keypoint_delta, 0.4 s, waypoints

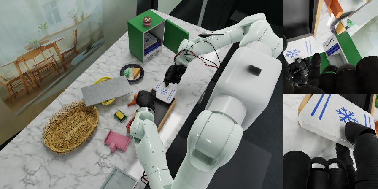R 126 984 739, -72 25 -65, -13 -97 -22, 7, tips 12 -132 194, 5 -151 184, -9 -130 105, 7 -131 92, 23 -123 99. L 35 957 625, 11 90 42, -12 -41 91, 58, tips -43 109 208, -44 184 193, -21 130 100, -12 126 86, 11 123 92. Camera 1079, 0 82 57, 100 0 0

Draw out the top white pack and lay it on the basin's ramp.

R498502498500493497502507500t500499500 L500500500499498504500502496t501500500i501499500
